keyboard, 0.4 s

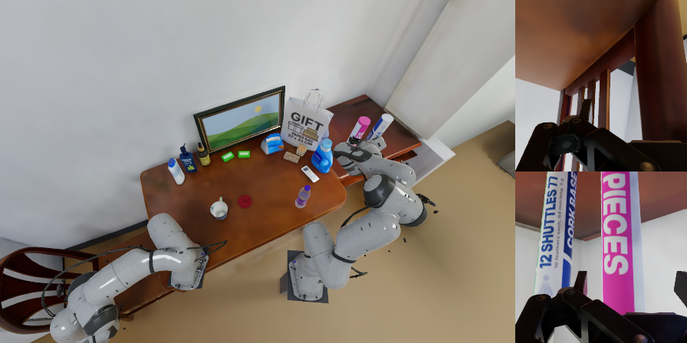R 631 991 840, 25 53 81, -95 0 30, 88. L -898 1492 -37, -55 64 54, -58 18 -79, 89. Camera 1244, 2 85 52, 100 -2 0

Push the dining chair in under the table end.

L> d1 w19 q1
